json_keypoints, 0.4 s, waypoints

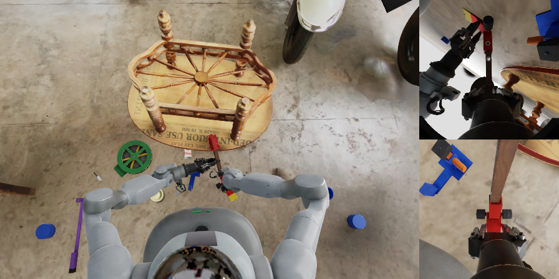R 323 -141 16, 0 -1 -100, 49 -87 1, 44. L 448 -77 164, 33 -91 -23, 72 40 -57, 18. Camera 149 -5 1426, 31 -3 -95, -1 -100 2
{"right": {"points": [323.3, -140.8, 136.5, 307.5, -113.6, 16.3, 339.1, -169.3, 16.6]}, "left": {"points": [407.4, 32.3, 190.8, 461.2, -69.8, 152.9, 433.9, -85.1, 174.4]}}

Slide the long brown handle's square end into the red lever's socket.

{"right": {"points": [323.1, -140.9, 136.5, 310.0, -118.6, 16.3, 336.2, -164.6, 16.6]}, "left": {"points": [399.7, 30.1, 180.8, 447.8, -75.1, 147.1, 431.7, -84.2, 159.8]}}
